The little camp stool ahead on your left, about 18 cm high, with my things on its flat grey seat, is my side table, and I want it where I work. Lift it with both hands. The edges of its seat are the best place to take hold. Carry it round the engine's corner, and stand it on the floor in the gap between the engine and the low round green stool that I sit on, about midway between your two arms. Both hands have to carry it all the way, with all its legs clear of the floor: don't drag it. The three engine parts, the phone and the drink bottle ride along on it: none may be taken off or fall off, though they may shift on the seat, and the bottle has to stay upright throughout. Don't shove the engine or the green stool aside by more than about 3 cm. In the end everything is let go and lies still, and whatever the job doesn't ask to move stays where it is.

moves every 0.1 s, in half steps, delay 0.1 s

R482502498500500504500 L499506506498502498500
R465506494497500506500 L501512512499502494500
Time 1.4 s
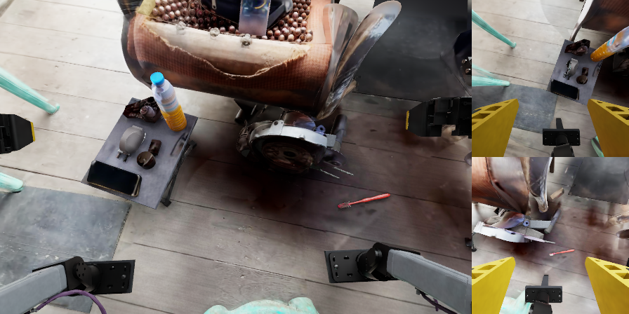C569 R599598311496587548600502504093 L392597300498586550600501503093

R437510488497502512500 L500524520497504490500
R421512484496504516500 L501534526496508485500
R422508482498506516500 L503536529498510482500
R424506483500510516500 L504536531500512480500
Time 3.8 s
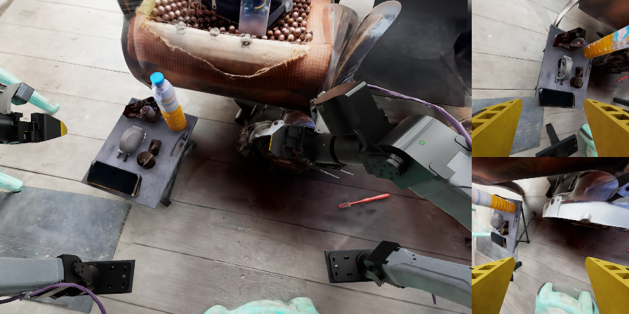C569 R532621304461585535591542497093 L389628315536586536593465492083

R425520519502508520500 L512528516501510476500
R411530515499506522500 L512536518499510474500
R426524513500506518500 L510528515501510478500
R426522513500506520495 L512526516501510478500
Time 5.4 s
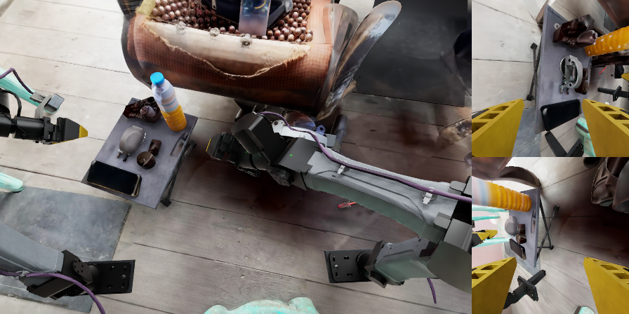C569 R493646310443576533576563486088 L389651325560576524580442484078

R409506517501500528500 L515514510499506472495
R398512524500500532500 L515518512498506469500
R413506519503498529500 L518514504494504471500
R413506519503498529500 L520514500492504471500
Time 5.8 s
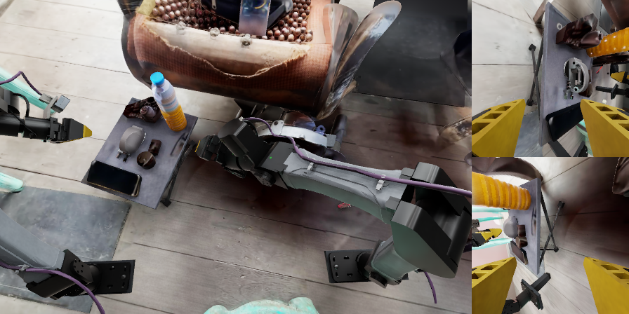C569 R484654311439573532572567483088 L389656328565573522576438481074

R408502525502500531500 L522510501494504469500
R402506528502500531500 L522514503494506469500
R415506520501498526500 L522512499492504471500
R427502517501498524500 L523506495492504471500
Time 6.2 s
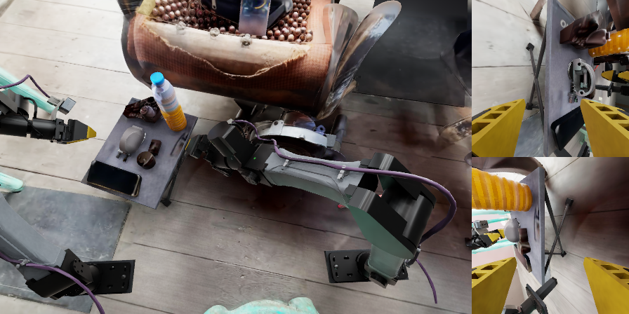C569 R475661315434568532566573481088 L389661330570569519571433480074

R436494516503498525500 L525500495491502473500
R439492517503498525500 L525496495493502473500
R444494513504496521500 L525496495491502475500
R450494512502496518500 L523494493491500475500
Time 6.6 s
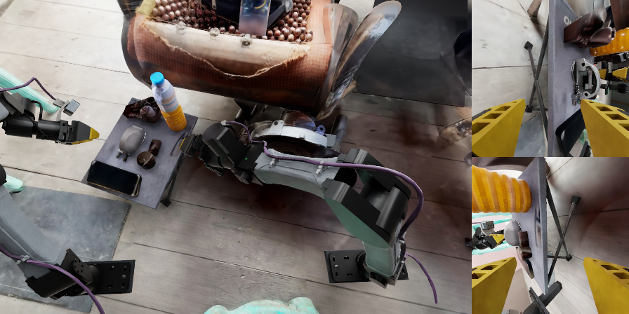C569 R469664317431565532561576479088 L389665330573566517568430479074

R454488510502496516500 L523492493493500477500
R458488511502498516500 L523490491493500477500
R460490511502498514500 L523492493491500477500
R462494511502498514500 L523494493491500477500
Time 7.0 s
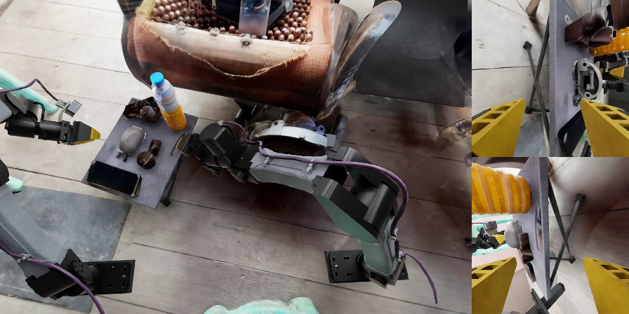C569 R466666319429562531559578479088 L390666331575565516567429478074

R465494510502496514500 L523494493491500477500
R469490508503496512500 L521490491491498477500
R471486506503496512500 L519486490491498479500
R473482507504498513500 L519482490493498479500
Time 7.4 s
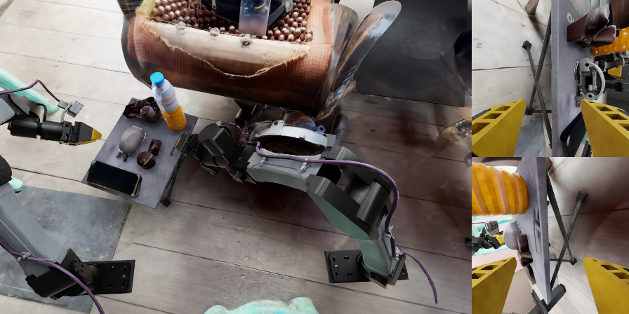C569 R465668319428562531558579478088 L390667331576564515565427478074

R475482507505498511500 L521482491493498479500
R477484507505498511500 L521484491492498481500
R477486505503498508500 L519486490490498483500
R479488504503498508500 L513488490492498487500
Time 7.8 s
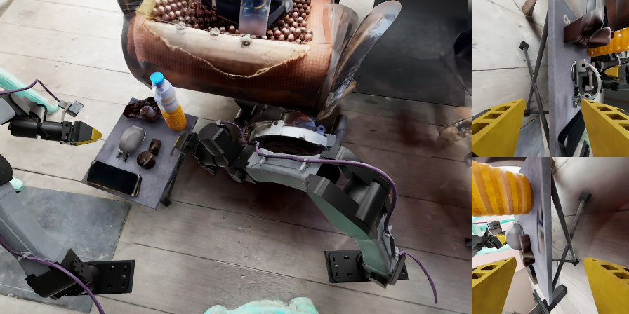C569 R464667320426560531556580479088 L391666331578560515562425479074

R486492502501498506500 L509490491493498491500
R492496497 L505494493495500495500
R496498498 L503498494
hold
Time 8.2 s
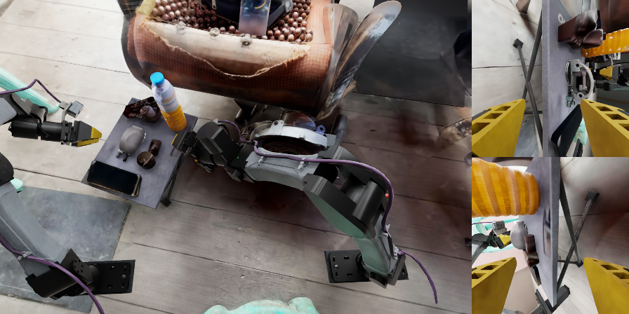C569 R462665321424557532554582480088 L392665330581557514559421482074

hold
hold
hold
R486514502 L509512505
R473524507 L521522511
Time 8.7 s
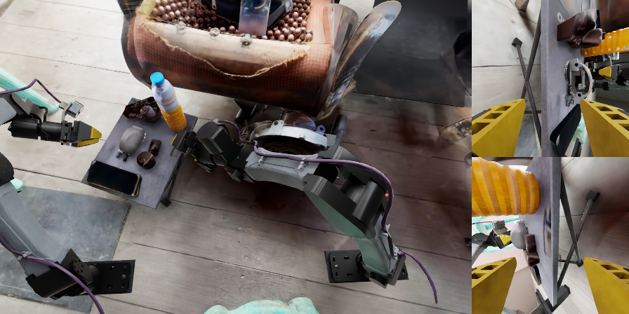C569 R461665321424557531553582480088 L393665330581557514558421482074

R462536511 L531532514
R466538512 L536538515
R472532513 L535538514
R478524511 L527532513
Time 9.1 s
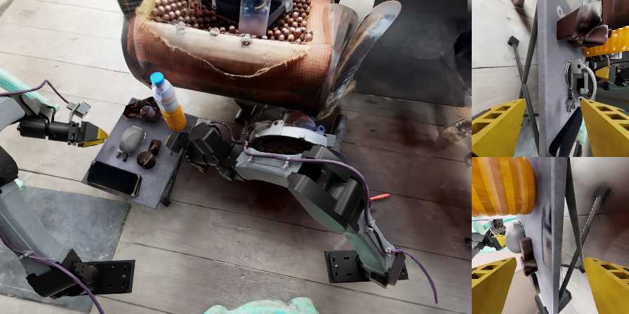C569 R455670322423556531553583481088 L397667330581557511558421482074

R482518512 L520526515504494500500
R487520508499502494500 L517522512504494500500
R493522505499502492500 L516516514506496503500
R500528504497504490500 L514510514506496503500
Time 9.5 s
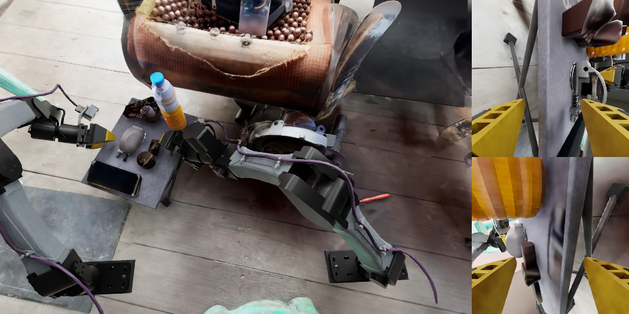C569 R450670324421553531551585482088 L400671331582557511558420483074

R500530502495504489500 L516506514506496503500
R500530504495504489500 L517502512506496503500
R502528502495504489500 L513498512508498503500
R508526501495504489486 L508494513508498503500
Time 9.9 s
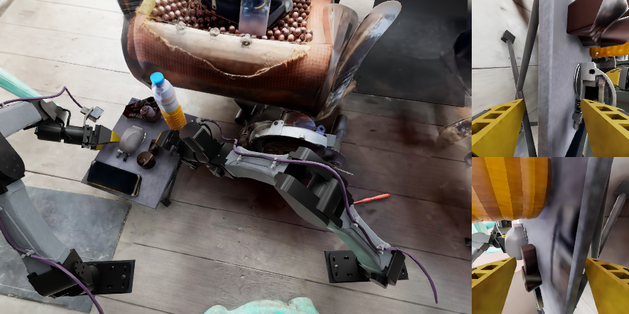C569 R447671325421553531550585483088 L403674331582557511558420484074

R512524499495504489486 L502490514510498503500
R514524500495504489493 L501490512508496503500
R514524500497504490500 L501490512508496503500
R514522500497504490500 L501488512508498503500
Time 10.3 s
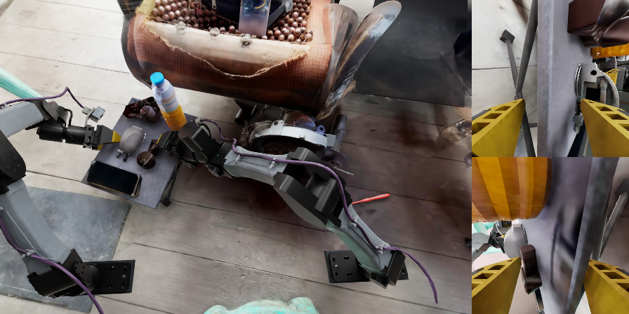C569 R447672325421553531550584482075 L403674331582557511558420484074

R512520501497502490500 L501486512508498503500
R510516501499502492482 L501484510508498503485
R506510503499502496482 L501484508508500501485
R504504502500502498492 L499486506506500501492
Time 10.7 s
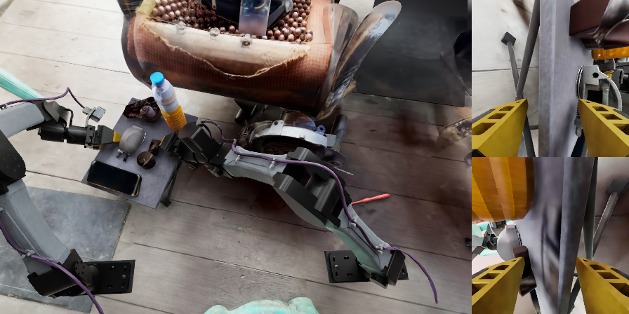C569 R448674325424557530553582480062 L404674332581557513559421484063

L500492504
hold
hold
R500500500500500500460 L498500500500500500460
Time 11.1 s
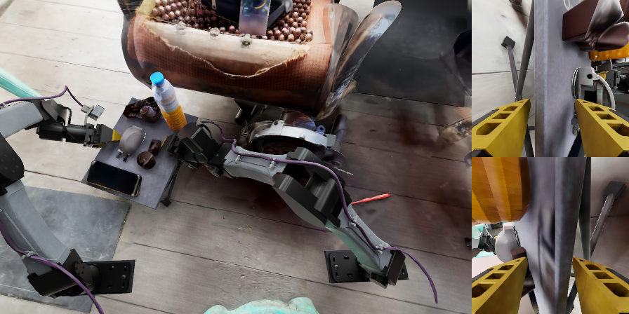C569 R448674325424558531554582480057 L404673332581557514559421483059

R500498500500500500460 L498500500500500500460
R504504499500500498461 L500500500500500500462
R504504499498500498468 L502498500500502500469
R504504499498500498469 L502498500500502500471
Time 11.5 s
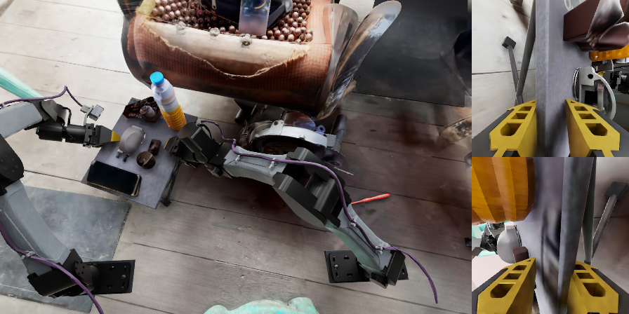C569 R448674325424557531553582481031 L403673332581557514559421483030

R504504499498500498469 L502498500500502500471
R504504499498500498469 L502498500500502500471
R504504499
R504504499
R504504499
R504504499
R504504499
R504504499
R504504499
R504504499
R506492499 L496488501
R508478497500500500490 L492478503
R508464497 L492462503
R508448497 L494446503
R506442499 L496442501
R506434499 L498438500
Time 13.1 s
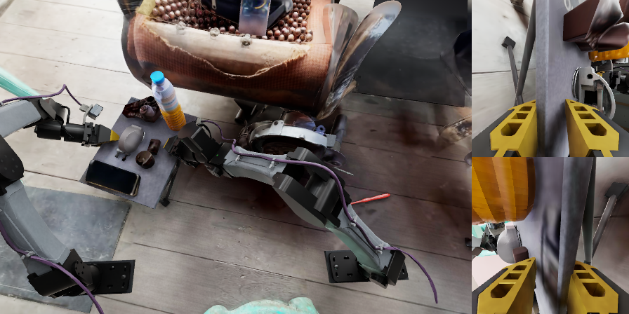C569 R448673325423556531552583480031 L403672333580558513559421484030

R506434501 L500440500
R508434501 L500442500
R508436501 L500442502
R508436501 L502442502
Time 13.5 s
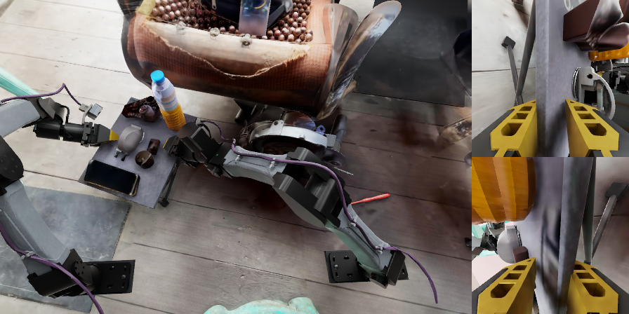C569 R447673325423556530552583480031 L403671332580558513560421485029

R508436501 L502442502
R508436501 L502446502506500497490
R508440503506500497490 L501450504506500497490
R507448505508500497490 L501456506510500497490
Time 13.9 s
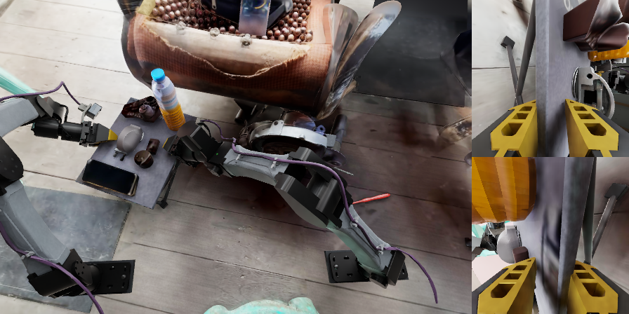C569 R447671324423556529552583478031 L403669332581558511559421487029

R505460507508500497490 L499466510510500499490
R503476508508500497490 L499482510510500499490
R503490508506500497490 L497498510508500499490
R501502506 L497508508506500501490
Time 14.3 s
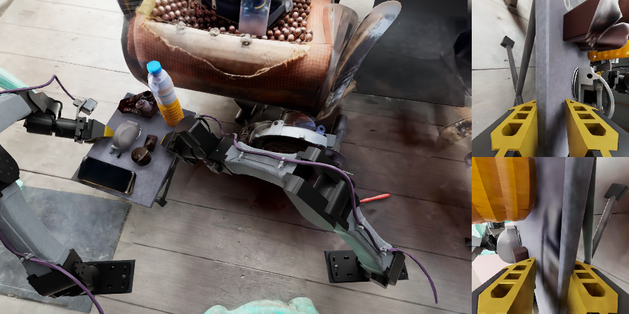C569 R448665325423556530553583480031 L403663332581557512558420485029

R501504504 L497510506
R502504502 L497510506
R505504495 L500510496
R508504483 L504510484504498500490
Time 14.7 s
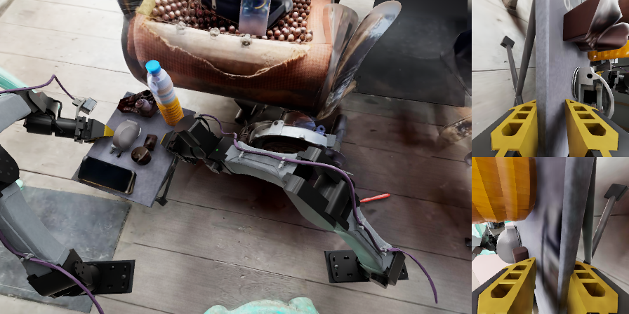C569 R448664325423556531553583481031 L403663332581557513558420484029

R517500462500498500490 L515504460
R527494441498496502490 L522498438502496502490
R535486430 L529484427501496504490
R537482428500496504490 L531478427503494506490
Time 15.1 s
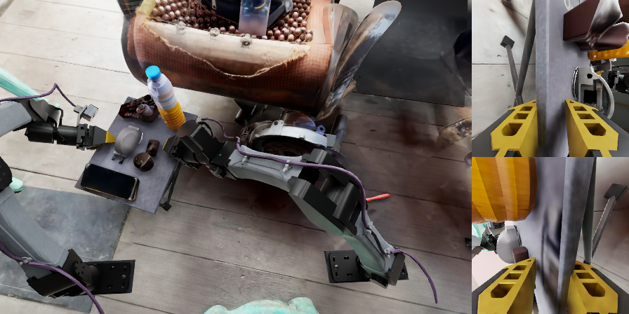C569 R451663319424558529555582483031 L406663325582555514557419485029

R536484434 L530482433503494506490
R542494435498498502490 L538492434501494504490
R548502437496498501490 L544502437501496504490
R554508436496498501490 L550510438500496504490
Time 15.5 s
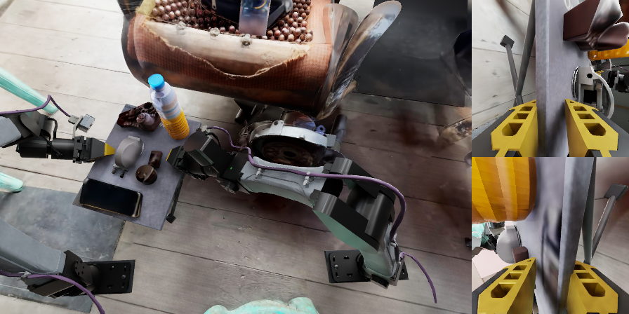C569 R457657308422556528554583486031 L412656313581556518558420486029

R562514439496498501490 L556514440500496504490
R566518442 L559520443500494504490
R565522444494498499490 L559524445500494504490
R567524450494498499490 L562526451500494502490
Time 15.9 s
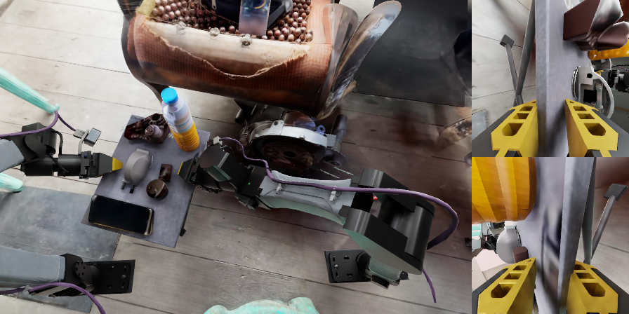C569 R466655298421556525555583488031 L421654301580556520559420487028

R570524454496498501490 L566528458500494504490
R572526456496498501490 L567528462500494504490
R574524459496498501490 L571528464500492504490
R575524461496496501490 L570528468500492504490
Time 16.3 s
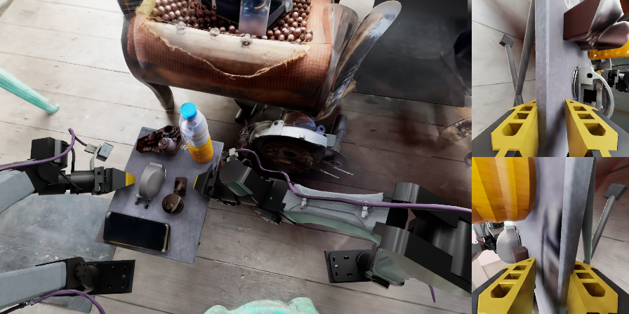C569 R477655289421556523555583489031 L432654291580556521559420489028

R575524465 L570528472501492504490
R576522471498498502490 L573528479501490504490
R579520478498498502490 L574526485503488504490
R579518482500498502490 L573522493505488505490
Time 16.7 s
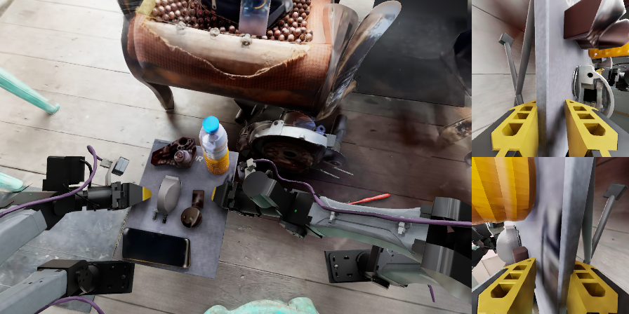C569 R490656282420557519556582489031 L444655282579557521559420493028

R580514488500498502490 L575520499509486505490
R582514490 L576518503511484505490
R571512495500500502490 L567518510512482503490
R571516495500500504490 L565522512512482503490
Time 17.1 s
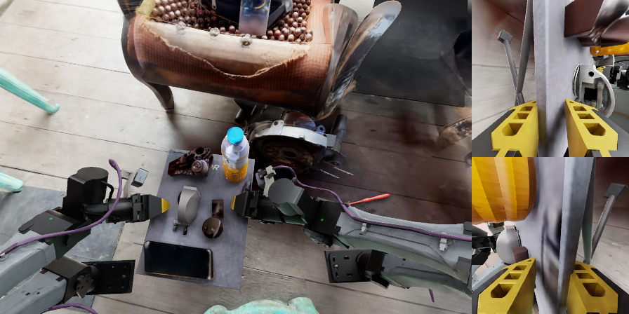C569 R502656277420557516557582492031 L457655275579558520560420494028

R573520495 L567526512514480504490
R569530494500502504490 L563538514514480504490
R561540495498502502490 L556550517514478504490
R544554501496504503490 L537562527514478504490
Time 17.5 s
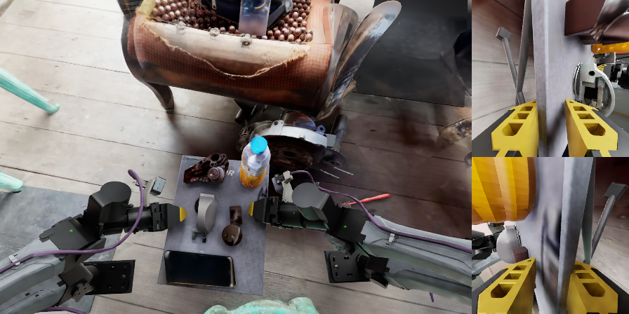C569 R513658273419557514557582495031 L468657270578559520561421495028

R530556506496506503490 L522564533516478502490
R517546510497506506490 L509554537518478502490
R507542511497506506490 L501550538518478502490
R503538510499508506490 L497544540520480502490
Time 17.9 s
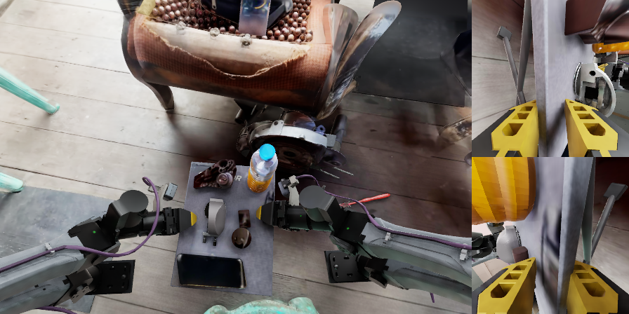C569 R518665272419558512558582494031 L472664268578559519561421496028

R503536510497508506490 L495544540520480502490
R503530510499508506490 L493538539520480502490
R501522510499508506490 L493530539520480502490
R501520510499508508490 L493528537520480502490
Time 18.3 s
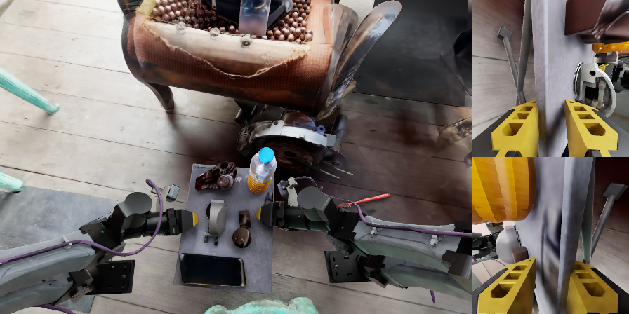C569 R518669273420558512558581494031 L473669268578560519561421496028

R501522510499508508490 L493530537520480502490
R501522510499508508490 L493530537520480502490
R501518508499508508490 L493526537520480502490
R501512508499508508490 L493520537520480500490
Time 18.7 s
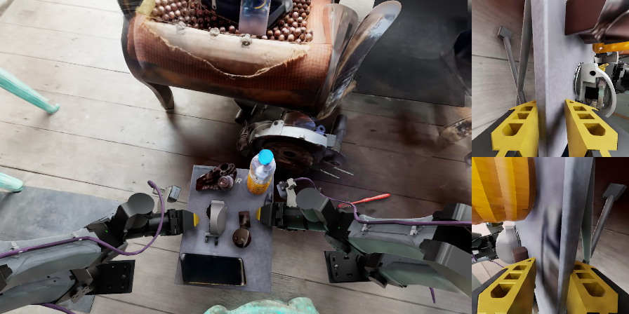C569 R518673273420558512558581494031 L473672268578560519562421497028

R501506508499508508490 L492516535520480500490
R501504508499508508490 L492512535520480500490
R501502508499508508490 L492510535520480500490
R501502508499508508490 L492510535520480502490
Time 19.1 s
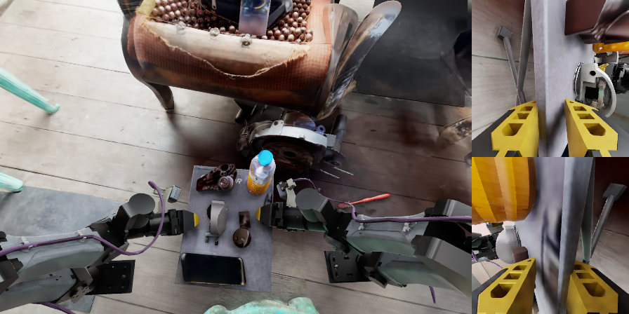C569 R518673273420558512558581494031 L473672269578560519562421497028

R501502508499508508490 L492510535520480502490
R501500508499508508490 L492508535518482500490
R499498508497508506490 L492506535516482500490
R499496508497508506490 L494504535514482502490
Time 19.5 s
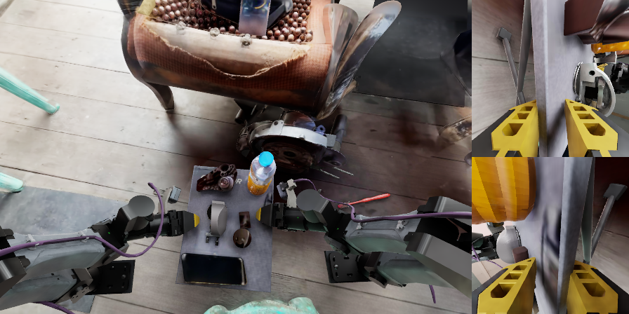C569 R519674273419557513557582495031 L473673268578559521561421495028

R499496508498506504490 L492504535514482504490
R499496508498506504490 L492504535514482504490
R495492505495504507514 L481518540511474509514
R492488501495502511509 L468532546508468513513
